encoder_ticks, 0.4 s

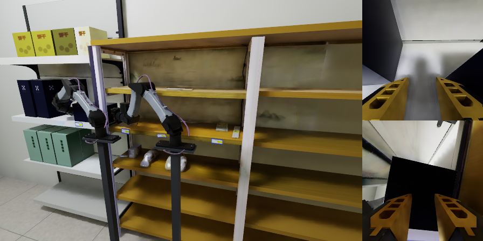R joints 67 139 71 68 6 77, 252 319 62, 48 88 -1, 19 -11 -98, 38. L joints 70 146 115 -39 62 62, 319 679 29, 89 -15 -44, -13 -99 8, 45. Camera -828 -508 359, 92 28 -26, 28 -96 0
2808,3627,2851,2819,2111,2927,38,2842,3706,3352,1607,2755,2757,45

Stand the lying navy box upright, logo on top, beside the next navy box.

2802,3624,2851,2797,2142,2930,39,2842,3737,3419,1573,2764,2718,47
